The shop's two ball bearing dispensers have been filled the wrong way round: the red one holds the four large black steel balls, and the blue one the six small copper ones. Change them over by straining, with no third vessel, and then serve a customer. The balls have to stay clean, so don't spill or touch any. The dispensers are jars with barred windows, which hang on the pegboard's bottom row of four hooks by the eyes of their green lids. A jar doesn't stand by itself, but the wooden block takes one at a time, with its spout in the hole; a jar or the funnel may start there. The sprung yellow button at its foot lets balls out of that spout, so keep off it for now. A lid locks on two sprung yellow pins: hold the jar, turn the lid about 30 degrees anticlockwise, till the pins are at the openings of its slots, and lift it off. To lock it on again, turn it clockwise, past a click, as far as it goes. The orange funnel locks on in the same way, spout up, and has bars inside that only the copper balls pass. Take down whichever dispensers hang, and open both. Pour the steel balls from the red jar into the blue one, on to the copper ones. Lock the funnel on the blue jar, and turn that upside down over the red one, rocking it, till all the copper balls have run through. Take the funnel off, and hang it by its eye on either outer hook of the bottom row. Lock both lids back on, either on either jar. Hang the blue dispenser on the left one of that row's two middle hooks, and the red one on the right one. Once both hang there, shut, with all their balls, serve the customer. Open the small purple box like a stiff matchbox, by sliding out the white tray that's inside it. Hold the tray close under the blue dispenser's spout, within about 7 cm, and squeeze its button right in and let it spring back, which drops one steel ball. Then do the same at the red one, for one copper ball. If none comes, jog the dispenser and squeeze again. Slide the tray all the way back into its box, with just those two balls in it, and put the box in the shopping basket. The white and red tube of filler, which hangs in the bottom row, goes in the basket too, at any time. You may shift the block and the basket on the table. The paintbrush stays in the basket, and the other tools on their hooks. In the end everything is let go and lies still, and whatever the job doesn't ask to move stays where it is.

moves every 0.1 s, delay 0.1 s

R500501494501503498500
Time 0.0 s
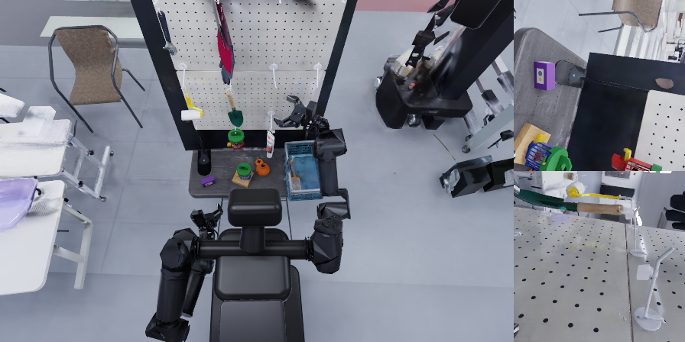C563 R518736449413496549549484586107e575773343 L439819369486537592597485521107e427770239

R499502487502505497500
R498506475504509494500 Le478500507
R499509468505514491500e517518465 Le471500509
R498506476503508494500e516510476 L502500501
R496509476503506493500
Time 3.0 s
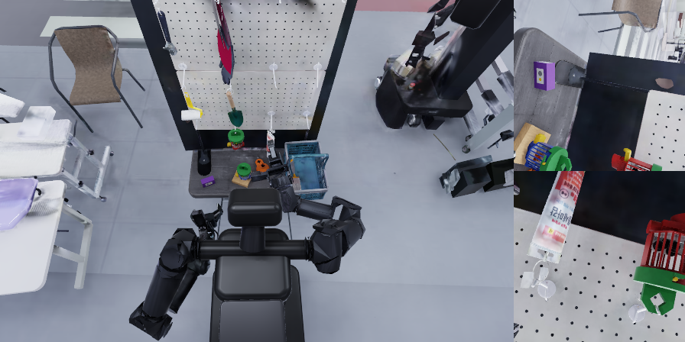C563 R517782430487514598470405510107e590773334 L439819369486537592597485521107e413771245

R498521500502500480500 L513508514500504502500
R497522500501500480500 L516509517501504502500
R498521500501500481500 L520511521501505502500
R497521499502500481500 L523514524500506502500
R499513500501500488500 L513508515500504501500
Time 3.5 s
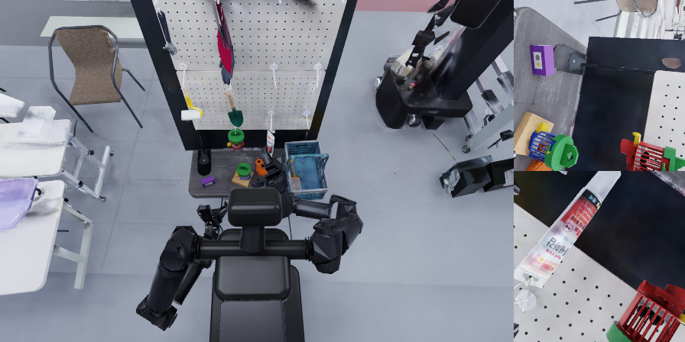C563 R516793429494513599436423506107e587772337 L448824379492536593599489512107e415778253

R498513500500500489500 L514508515501503501500
R498515500502500484500 L520512520500505502500
R499513499501500488500 L515508516500504501500e500511519
R499514500501500488500 L514508516501504501500e499510520
R498515500502500484500 L519513521501506502500
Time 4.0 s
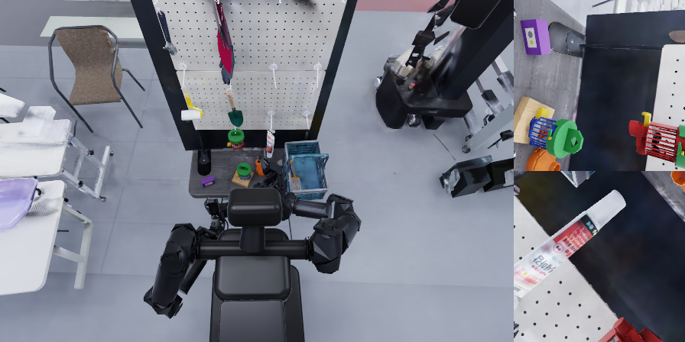C563 R516799429497512599423437505107e585773339 L454828386497535594599490506107e417784262

R499514500500500489500 L514508516500504502500
R499513500501500489500 L515509516500503502500
R499516500502501484500 L521512520500505502500
R499513499501501488500 L515509515500504501500
R498512500501500488500 L514509516501504501500e500506522
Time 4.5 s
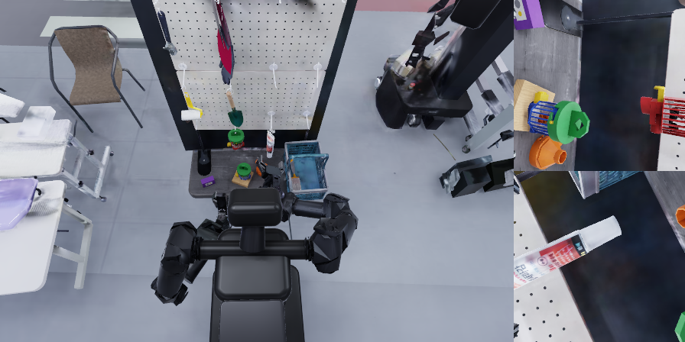C563 R515807429501509600409458505107e582773340 L463834396504535594600494498107e419790274

R498516500501500484500 L520513521501505502500e503508529
R499513500501500489500 L514508516500504502500
R499510500501500490500 L514507514500504501500
R499512499501500487500 L516509515500504502500
R499513499501500488500 L515508516501504502500
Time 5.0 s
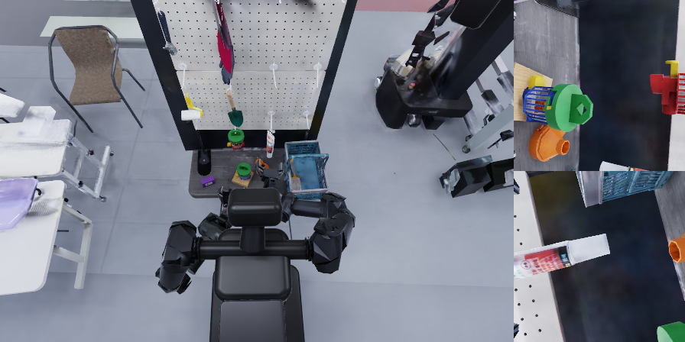C563 R515812429503507600403478504107e579774341 L470839404510534593600497491107e421792283

R499507500501500493500 L509505509e499502516
R499505500500500494500 L507505507e497501515
R499506500500500494500 L508505508500502501500
R499506500501500494500 L508504508
R499505500501500495500 L507503507500502501500
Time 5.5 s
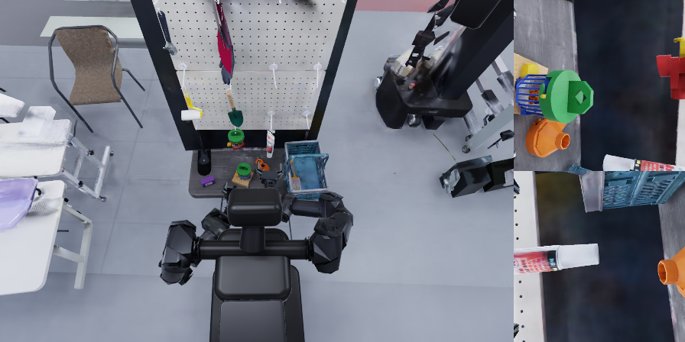C563 R515816429504505600400492504107e577774342 L474842410513534593599499487107e422794291

R499505500500500496500 L507503505
R499504500500500496500 L506503505500502500500
R499504500501500496500 L507503505e498500511
R499504500501500496500 L506503505e497499512
R500504499500500497500 L504502504500501501500
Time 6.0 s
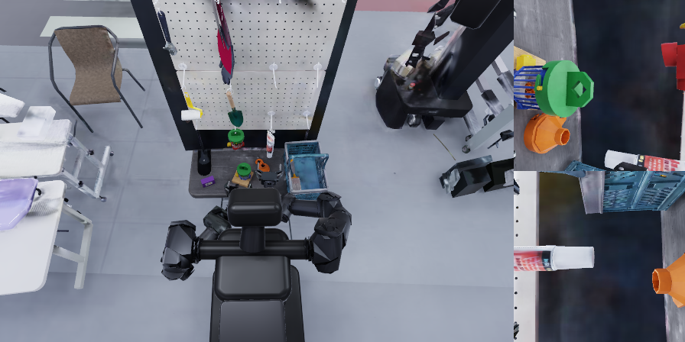C563 R515818429504503600400498505107e576774342 L477843412515534593599499484107e422794295

R500502499 L502501501
hold
hold
hold
R500500505500500499460 L501505505
R501500509500500499460 L502510510500501500500
